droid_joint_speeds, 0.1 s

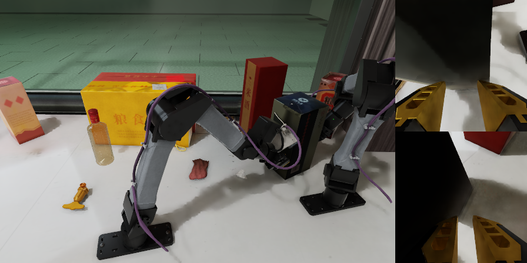R joints -32 84 54 -68 -31 -73, 219 -350 91, 18 49 -85, 64 -71 -28, 20. L joints -75 111 63 18 -10 19, 166 -192 99, 40 -77 -49, -90 -22 -37, 51. Camera -433 238 619, 82 -19 -54, -22 -97 0

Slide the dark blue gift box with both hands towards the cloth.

[0.23, -0.21, -0.17, -0.43, -0.05, -0.04, 0.78, -0.19, -0.16, -0.18, -0.10, -0.30, -0.16, 0.46]
